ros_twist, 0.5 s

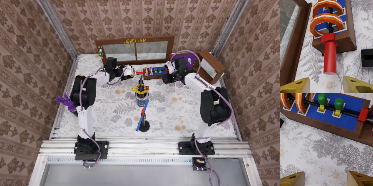R 429 -162 121, 51 35 -78, 47 -88 -9, 43. L 500 75 88, 41 -76 -49, -87 -16 -47, 33. Camera -172 -22 947, 50 4 -86, 2 -100 -4

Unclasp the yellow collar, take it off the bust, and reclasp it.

right_twist: {linear: {x: -0.097, y: 0.044, z: 0.045}, angular: {x: 0.25, y: -0.22, z: 0.60}}
right_gripper: {position: 0.044}
left_twist: {linear: {x: -0.038, y: 0.014, z: 0.024}, angular: {x: -0.31, y: 0.62, z: 0.12}}
left_gripper: {position: 0.032}
